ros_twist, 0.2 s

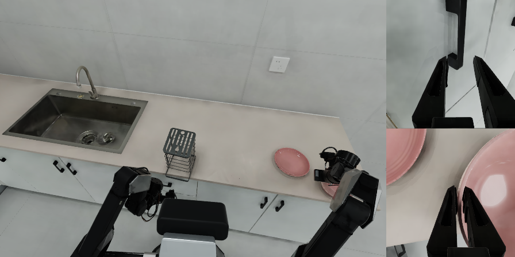R 406 -580 62, 45 -25 -86, -18 -97 19, 6. L 370 187 -96, 71 -7 -70, -69 8 -72, 26. Camera -94 -4 876, 68 3 -74, 7 -100 2

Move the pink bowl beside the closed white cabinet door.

right_twist: {linear: {x: -0.021, y: 0.110, z: 0.101}, angular: {x: 0.00, y: -0.01, z: 0.25}}
right_gripper: {position: 0.000}
left_twist: {linear: {x: 0.000, y: 0.000, z: 0.000}, angular: {x: 0.00, y: 0.00, z: 0.00}}
left_gripper: {position: 0.027}
